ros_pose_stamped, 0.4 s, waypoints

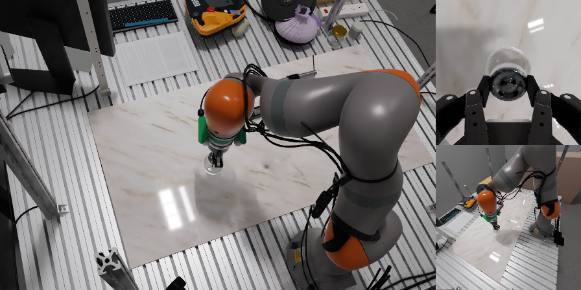R 424 237 82, 1 -1 -100, 95 -30 1, 52. Camera -64 549 1348, 38 -24 -90, -33 -94 11
pose: {position: {x: 0.4243, y: 0.2373, z: 0.0820}, orientation: {x: 0.807, y: 0.591, z: 0.002, w: 0.007}}
gripper: {position: 0.0523}

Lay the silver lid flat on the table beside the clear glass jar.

pose: {position: {x: 0.4225, y: 0.2377, z: 0.0802}, orientation: {x: 0.484, y: 0.875, z: 0.001, w: 0.001}}
gripper: {position: 0.0121}
